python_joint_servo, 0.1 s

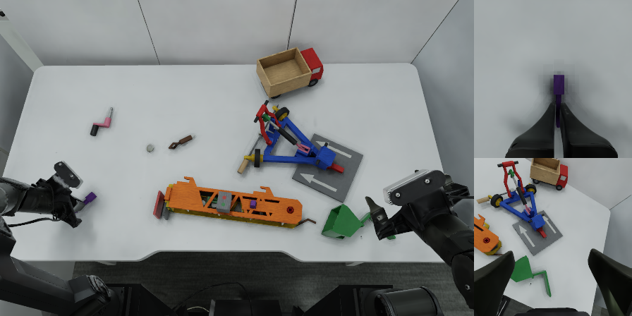R joints 9 35 -36 -1 50 -24, 196 -278 260, 71 11 -69, 41 -86 29, 90. L joints 41 103 -38 -32 32 111, 232 418 18, 19 -18 -97, -68 -73 0, 5. Camera 2 -3 847, 40 2 -92, 1 -100 -2
right.servo_j([0.164, 0.612, -0.636, -0.018, 0.873, -0.423])
right.gripper.move(0.090)
left.servo_j([0.708, 1.792, -0.663, -0.561, 0.556, 1.933])
left.gripper.move(0.005)

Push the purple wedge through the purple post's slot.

right.servo_j([0.152, 0.652, -0.636, -0.019, 0.812, -0.460])
right.gripper.move(0.050)
left.servo_j([0.707, 1.764, -0.679, -0.523, 0.595, 1.890])
left.gripper.move(0.000)
